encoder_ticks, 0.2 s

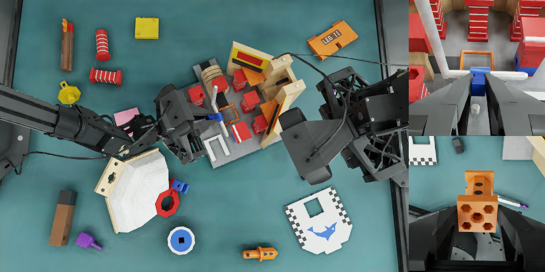R joints 10 -18 16 -2 90 -15, -41 -209 244, 1 -1 -100, 92 40 0, 33. L joints -5 20 37 -50 -37 28, 36 -18 55, 35 -81 -48, -91 -42 3, 9. Camera -158 14 784, 21 -3 -98, 0 -100 3
2161,1849,2233,2029,3072,1875,33,1986,2270,2469,1475,1632,2367,9

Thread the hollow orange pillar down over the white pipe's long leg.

2161,1849,2233,2029,3072,1875,0,2013,2303,2463,1561,1625,2306,0
